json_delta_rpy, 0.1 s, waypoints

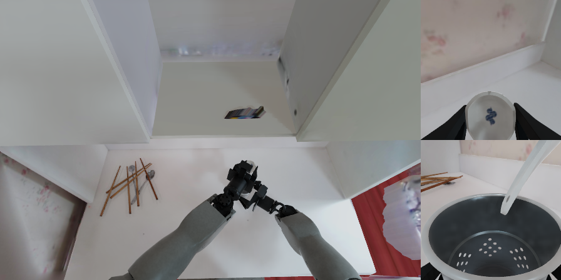R 478 -74 54, 57 82 -9, 82 -57 -1, 76. L 518 -96 200, 80 -56 -21, -57 -82 2, 44. Base. Camera 163 60 943, 54 0 -84, 0 -100 0

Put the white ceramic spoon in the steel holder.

{"right": {"position": {"x": 0.3, "y": 0.5, "z": 0.1}, "rotation": {"roll": 0.3, "pitch": 0.3, "yaw": -0.1}, "grip": 0.70}, "left": {"position": {"x": -17.1, "y": 15.6, "z": -50.0}, "rotation": {"roll": 0.1, "pitch": 0.1, "yaw": -0.3}, "grip": 0.42}, "base": {"forward": -0.2, "left": 0.7, "turn_left": 0.0}}
